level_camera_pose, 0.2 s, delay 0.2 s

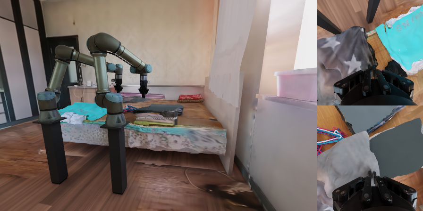R -158 165 1385, -2 100 0, 81 1 -59, 10. L -461 145 1511, -11 99 8, -80 -13 59, 10. Camera 438, 0 18 98, 100 0 0
R460541596498600500581501441010 L385536628489599508420487559010

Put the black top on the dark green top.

R467541595499600500581501441000 L391536626489599507420487559000
